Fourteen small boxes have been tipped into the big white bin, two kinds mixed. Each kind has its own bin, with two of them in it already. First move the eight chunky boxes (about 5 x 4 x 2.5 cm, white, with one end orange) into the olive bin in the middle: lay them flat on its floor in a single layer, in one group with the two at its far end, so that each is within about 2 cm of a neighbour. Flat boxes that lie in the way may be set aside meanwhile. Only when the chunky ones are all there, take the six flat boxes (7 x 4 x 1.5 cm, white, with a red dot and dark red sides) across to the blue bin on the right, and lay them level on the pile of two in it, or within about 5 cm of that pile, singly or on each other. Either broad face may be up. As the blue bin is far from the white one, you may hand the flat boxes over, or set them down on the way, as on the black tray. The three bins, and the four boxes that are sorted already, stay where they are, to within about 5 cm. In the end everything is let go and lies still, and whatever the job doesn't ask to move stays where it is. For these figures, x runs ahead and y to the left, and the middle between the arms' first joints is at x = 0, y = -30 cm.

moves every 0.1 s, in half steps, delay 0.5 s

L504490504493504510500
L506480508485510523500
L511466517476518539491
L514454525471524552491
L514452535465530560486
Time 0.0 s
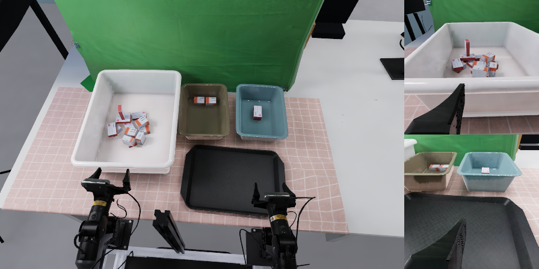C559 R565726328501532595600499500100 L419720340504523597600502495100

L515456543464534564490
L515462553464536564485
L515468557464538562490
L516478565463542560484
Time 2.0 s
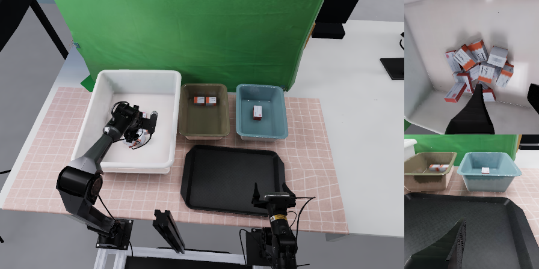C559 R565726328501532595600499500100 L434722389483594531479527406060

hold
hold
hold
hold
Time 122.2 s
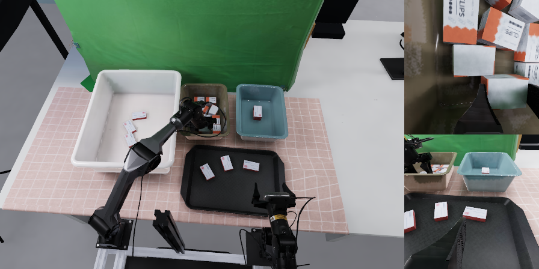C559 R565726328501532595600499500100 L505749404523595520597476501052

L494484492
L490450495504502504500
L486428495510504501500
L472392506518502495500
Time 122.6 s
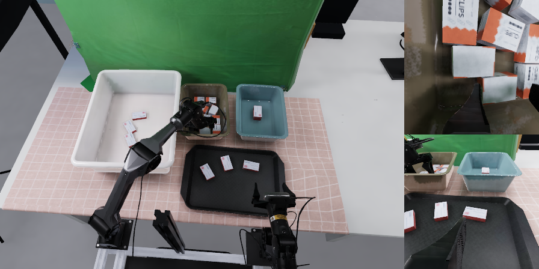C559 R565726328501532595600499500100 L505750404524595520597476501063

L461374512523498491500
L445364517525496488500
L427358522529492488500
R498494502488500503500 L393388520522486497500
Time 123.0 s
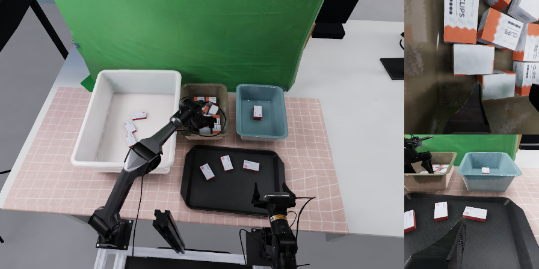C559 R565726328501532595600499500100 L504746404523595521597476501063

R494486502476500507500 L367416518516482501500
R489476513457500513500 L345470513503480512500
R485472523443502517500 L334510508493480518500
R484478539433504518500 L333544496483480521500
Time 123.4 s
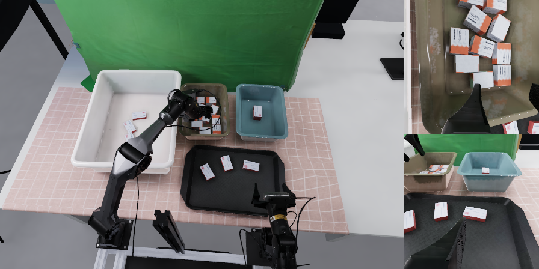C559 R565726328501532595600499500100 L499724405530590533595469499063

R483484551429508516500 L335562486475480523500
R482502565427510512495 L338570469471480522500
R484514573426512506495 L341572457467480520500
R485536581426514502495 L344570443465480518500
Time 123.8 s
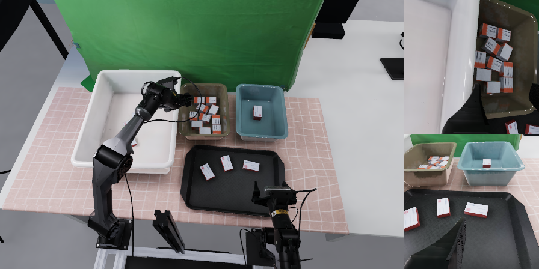C559 R564723330499546589600502500100 L478710408526586543594468507063

R481550583426516498500 L348568433465478516500
R482566577430516496500 L361564426465476510500
R484576569435516492500 L377560423464474506500
R490574543457510492500 L420558443472482504500
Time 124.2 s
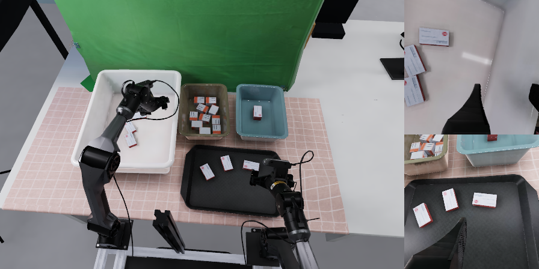C559 R561720341496580560599511491096 L448720406510594533595481525063

R497570520476506493500 L458560462482492501500
R500544504488502497500 L485542479490498501500
R502520504 L495528490
R502508500 L498516494
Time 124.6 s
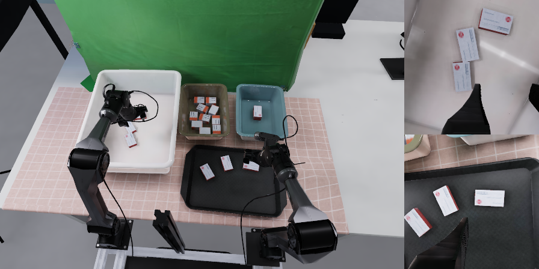C559 R558729354499596527598506481094 L427729398502598519591491539063

R502504500 L500514494
L500514492
L500514492494502500500
L500512494
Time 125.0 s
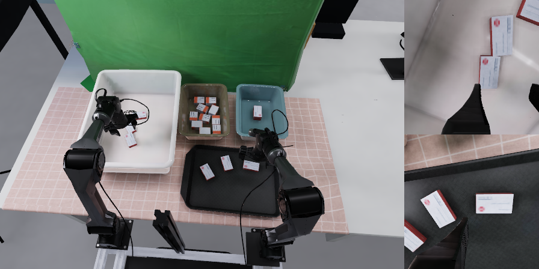C559 R557738358502599512597501477094 L419736392500599511589495546063

L500508496
L500504496
L500502496
hold
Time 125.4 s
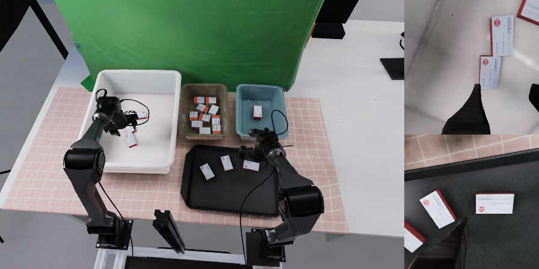C559 R557739358502599512597500477094 L419736392500599511589495546063

hold
R498518504 L500520498492500500500
R499536510502500498500 L500540500486500501500
R499560510 L500562500484500501500
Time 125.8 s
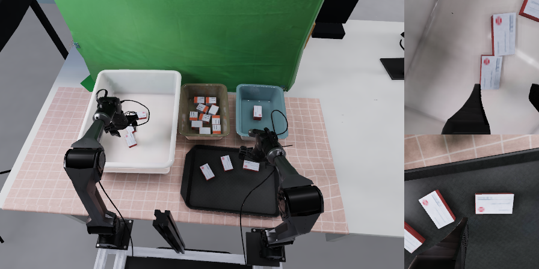C559 R557739358503599512597500477094 L419738392500600510589495546063

R498574508 L500570504486500501500
R498572506 L498564506494500500500
R500564504 L498556508
R500546502 L499542510
R500534500 L501532510
R500520498500500500460 L500518508504500500460
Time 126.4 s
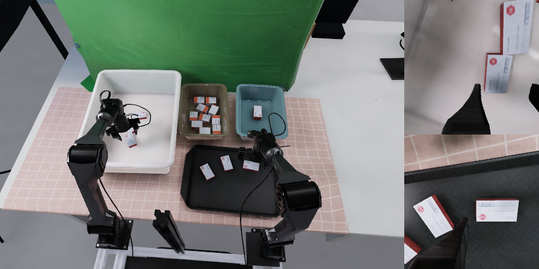C559 R557745360504599513597499478094 L418746390500600501589500546063

R500512496500500500460 L498510506504500500460
R502506496500500500472 L498502506502500500471
R502504494498500500486 L500500506502500500485
R502490494498500500486 L500486504502500500485
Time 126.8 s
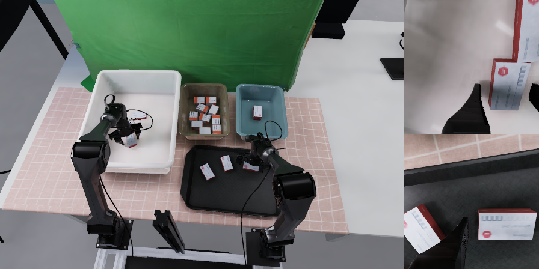C559 R557756361504599513597499478094 L418756390500600498589501546063

R500476494498500500486 L500470504502500500485
R500448496 L508442508504502502490
R500422502 L515416511508506502490
R500396528504500500490 L545394519518518501490
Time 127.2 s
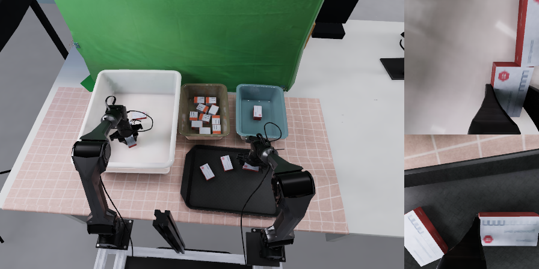C559 R557757361504599513598499478067 L418757390500600498589501546036

R499386550504498502490 L578388523524528499490
R505388582506496502490 L607382520530538498490
R512396603506494502490 L621378515534544498490
R519430623504492502490 L628378504536546496490
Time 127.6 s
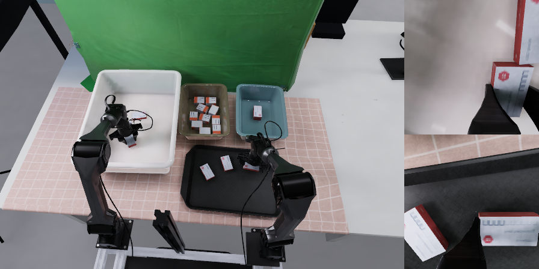C559 R557753361504599512597499478067 L419754390500600497589501545036

R526458633504490502490 L630378496536548496490
R536486638506488502490 L633386482534548494490
R542500638508486502490 L637394474530550494490
R547514621508486502490 L642408462528552494490
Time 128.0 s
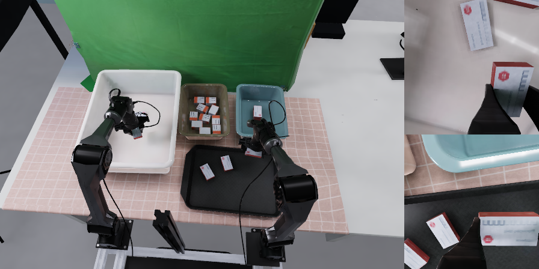C559 R557736372505598517598499480067 L431738393501600509595496531036

R548522605508486500490 L644418454524554495490
R532532562500492502490 L645438441520554497490
R514536529494496502490 L644450435518554497490
R500520506492498504490 L642470424514554499490
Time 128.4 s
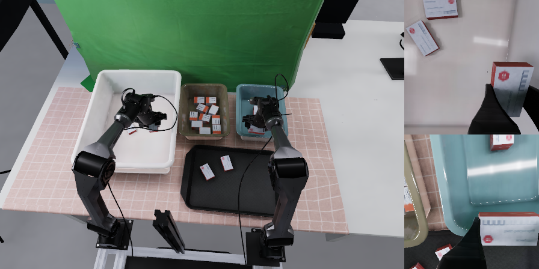C559 R563731399504597522599499486067 L456721391510596525599490499036

R496504498 L640484420510554501490
R498490498 L635508414506554506490
R498486498 L629526410502552508490
R498486498 L617542403499550512490
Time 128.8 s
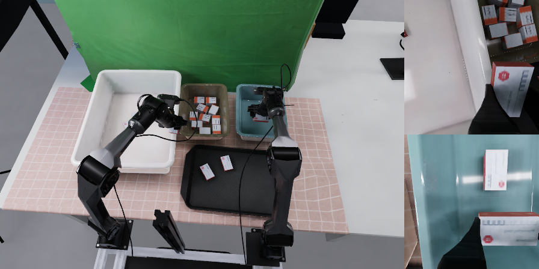C559 R569737413504597524600498491067 L478713383519594528595489471036

R498488498 L606550400497548514490
R500488498 L596560394497546514490
R502490500 L588564391497546516490
R500492500 L576562395497542514490
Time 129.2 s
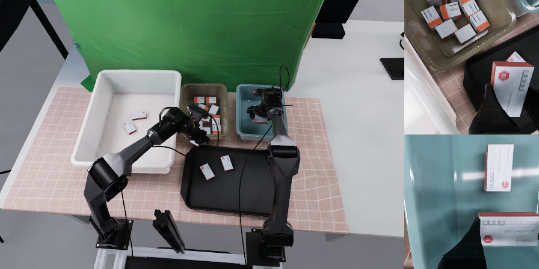C559 R569740413503598521600499491067 L501714369526594524582492443036

R500492500 L566558402499538512490
R500494500 L542550437499524510490
R500494500 L524542469499512510490
R500496500 L512520493500504504490
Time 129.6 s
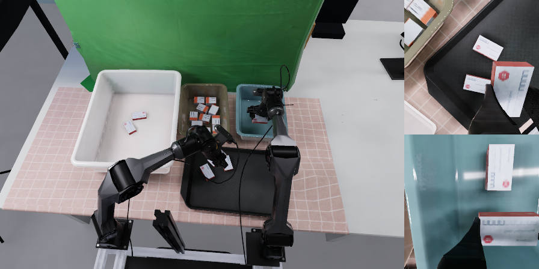C559 R569740413502598521600500491067 L518725351522597514563496423036

L506500504
L506488506
L504486506
L504486508
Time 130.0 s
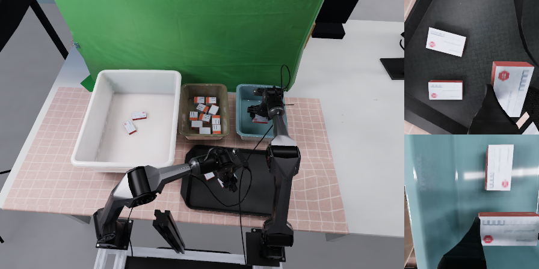C559 R569739413502598521600500491067 L527739335514599506546499411036

L504486508
L504488506
L502492502
L500494502
L500496500
L500496500
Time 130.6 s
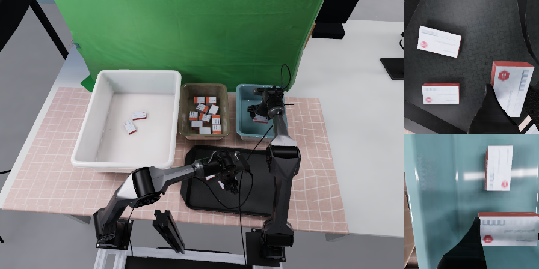C559 R569739413502598522600500491067 L527740335513599506546499411036

L500496500
hold
hold
hold
hold
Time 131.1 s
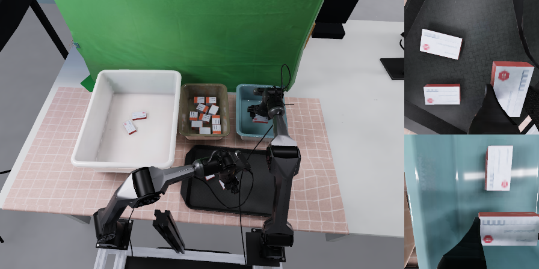C559 R569739413502598522600500491067 L528739336514599507546499411036

hold
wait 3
R501514510500502498490 L498518498498498504490
R499530518 L494536496495496510490
R499554522 L494560498495496510490
